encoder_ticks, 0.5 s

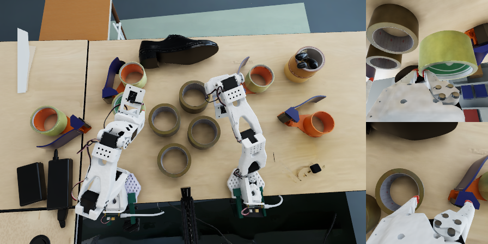R joints -23 25 -46 87 -96, 276 -108 100, 36 6 -93, 18 -98 1, 68. L joints 19 -42 30 59 92, 199 124 130, 63 -24 -74, 38 93 2, 6. Camera 6 14 696, 26 -3 -96, -5 -100 2
1788,2332,1527,3042,954,68,2267,1566,2385,2723,3097,6

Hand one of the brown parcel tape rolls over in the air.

1726,2398,1462,3058,950,68,2267,1566,2385,2723,3097,0
